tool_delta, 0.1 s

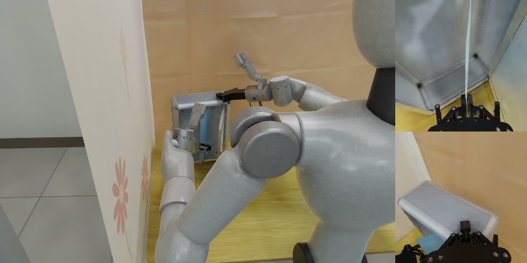R 80 507 1007, -72 35 60, 64 0 77, 0. L 10 685 928, 22 60 77, 96 0 -28, 2. Camera 804, 0 55 83, 100 0 0

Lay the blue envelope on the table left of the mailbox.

R490501502500497500500 L480501472506504496498
